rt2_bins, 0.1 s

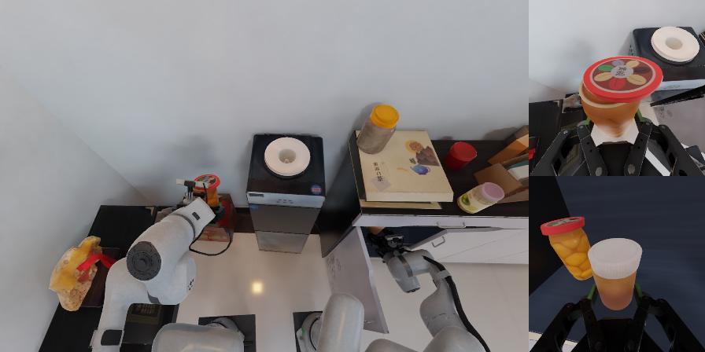R 462 -604 28, 95 11 -30, 11 -99 -2, 70. L 390 176 612, 66 -10 -75, -16 -99 0, 75. Camera 75 -20 1305, 51 1 -86, -4 -100 -4

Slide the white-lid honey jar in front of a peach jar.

0 123 137 128 128 127 132 167 128 128 128 128 128 128 153
